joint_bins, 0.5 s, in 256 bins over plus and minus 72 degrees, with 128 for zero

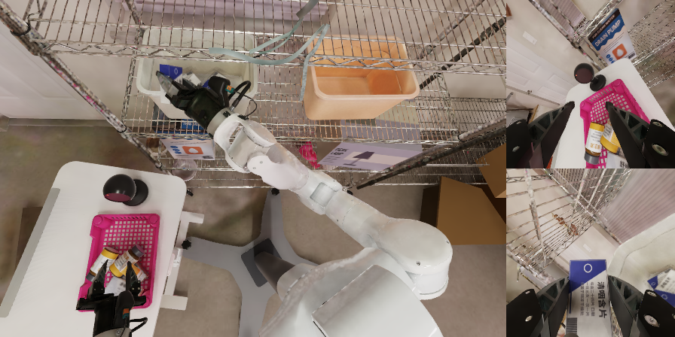R joints -48 -87 57 -103 72 10 -49, 606 45 425, 96 29 4, 22 -63 -75, 46. L joints 112 50 -31 -130 -37 -42 49, 318 399 184, 85 -19 -50, -51 -57 -64, 56. Camera 225 91 876, 21 -22 -95, -52 -85 8

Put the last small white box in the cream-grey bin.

133 136 136 138 121 124 127 4 125 137 123 119 67 127 90 164
